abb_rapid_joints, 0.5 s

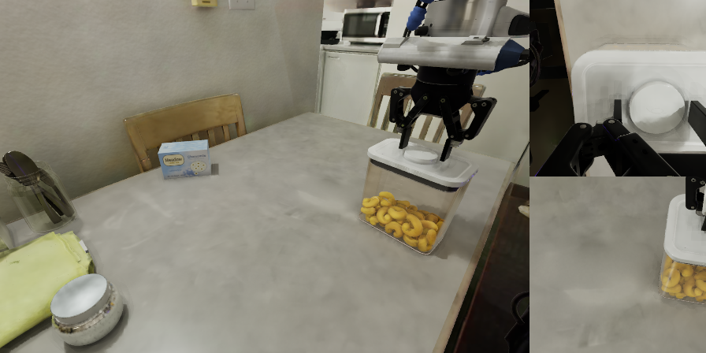R joints -15 -5 8 -145 2 138 86, 444 -48 176, -3 1 -100, 99 -11 -3, 64. Camera 350 437 374, 60 -61 -51, -72 -70 -2
MoveAbsJ [-14.8,-5.4,8.5,-144.7,1.8,138.4,86.2], vmax, fine, tool0;
g_MoveTo 63.8;

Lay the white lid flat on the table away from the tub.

MoveAbsJ [-14.8,-5.2,8.5,-145.3,1.4,140.4,86.4], vmax, fine, tool0;
g_MoveTo 64.3;
